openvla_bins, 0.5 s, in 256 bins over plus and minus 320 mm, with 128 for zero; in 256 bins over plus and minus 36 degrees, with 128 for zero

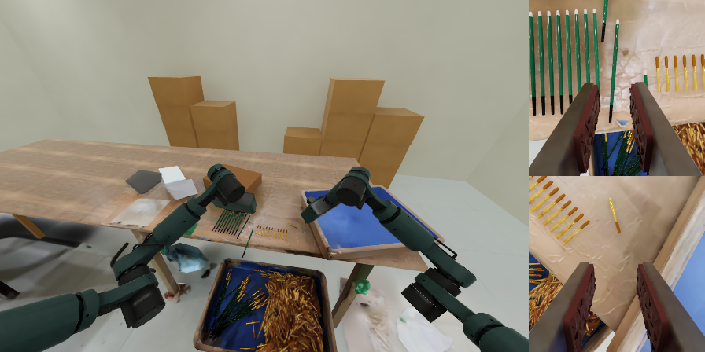R 176 161 660, -24 57 78, 82 -31 48, 23. L -97 145 686, 10 55 83, 97 13 -20, 17. Base. Camera 611, 0 -85 -53

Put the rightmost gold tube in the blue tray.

128 128 128 128 128 128 63 128 128 128 128 128 128 49 138 128 130
